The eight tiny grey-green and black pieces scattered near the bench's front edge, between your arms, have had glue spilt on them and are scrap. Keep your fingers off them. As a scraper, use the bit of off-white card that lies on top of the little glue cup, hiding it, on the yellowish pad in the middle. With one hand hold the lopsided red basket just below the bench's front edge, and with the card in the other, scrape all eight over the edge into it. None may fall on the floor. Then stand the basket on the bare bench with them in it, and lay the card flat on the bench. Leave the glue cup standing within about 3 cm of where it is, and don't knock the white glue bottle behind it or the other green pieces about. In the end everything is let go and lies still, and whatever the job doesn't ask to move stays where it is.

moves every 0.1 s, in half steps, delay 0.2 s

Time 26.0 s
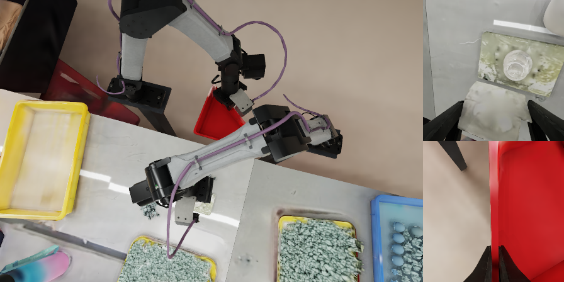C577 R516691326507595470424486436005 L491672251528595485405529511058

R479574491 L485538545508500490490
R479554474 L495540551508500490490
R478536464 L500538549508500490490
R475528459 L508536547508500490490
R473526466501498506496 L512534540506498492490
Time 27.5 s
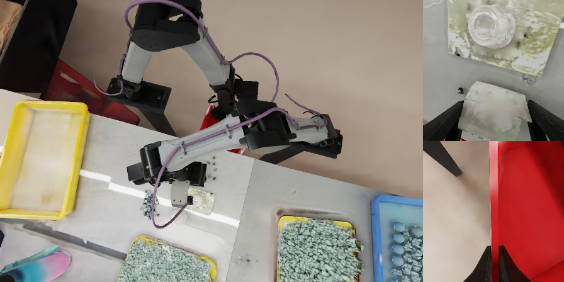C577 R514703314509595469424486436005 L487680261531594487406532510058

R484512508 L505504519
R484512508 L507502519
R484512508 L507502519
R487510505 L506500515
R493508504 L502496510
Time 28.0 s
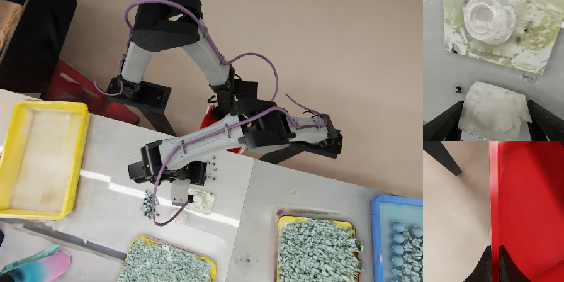C577 R513703314508595470425486436005 L487682263532594487406533510058

R497504503 L501494504
R498504500 L500494500
R496504501 L500494500
R498504499 L500496500
R498504500 L500496500
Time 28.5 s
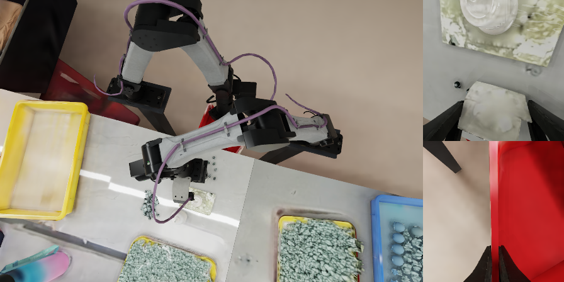C577 R512704315508595471425486436005 L488682265532594489406533511058

L500498500
L502500500
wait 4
L501504506
L503506512
L506510530
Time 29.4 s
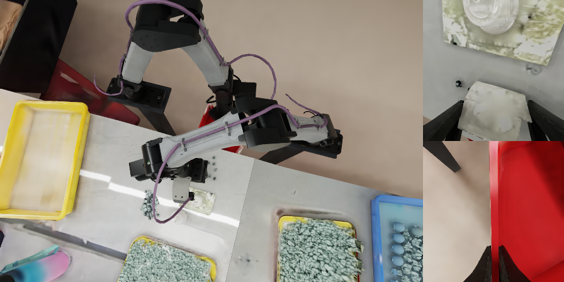C577 R512704315507595471425486436005 L488681265532594489406533511058

L507510544
L509508558
L509508566
L507506568
L507506568
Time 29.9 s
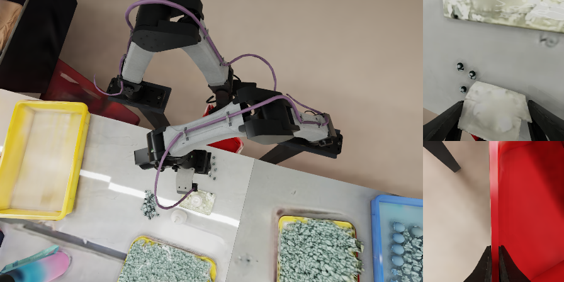C577 R512704315507595471425486436005 L491682272533594488407535512058

L509506568
L511506567501494504490
L511506567
L511506567
L510496562
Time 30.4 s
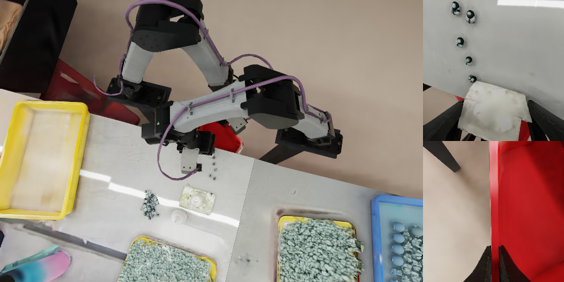C577 R512704315507595471425486436005 L494682285532594487407534513058

L508486556
L504470515
L505458480
L505468441
L503478415
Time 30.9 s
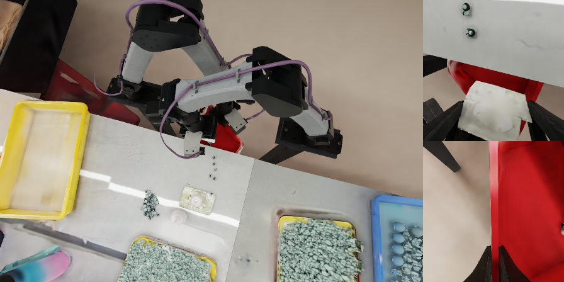C577 R512704315507595471425486436005 L495680297530595488406531513058

L501490401
L501496430499506496490
L499496432499508496490
L497498424499508496490
L496498410499508496490
